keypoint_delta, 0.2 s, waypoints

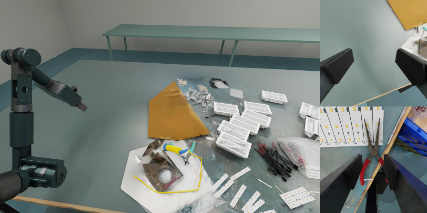R 822 643 107, 0 100 0, 24 0 -97, 35. L -367 410 541, 21 90 37, 88 0 -48, 72. Base. Camera 682, 0 61 79, 100 0 0

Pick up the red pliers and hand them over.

R504504500501500496499500505 L500500500497500503505500498 B500500500
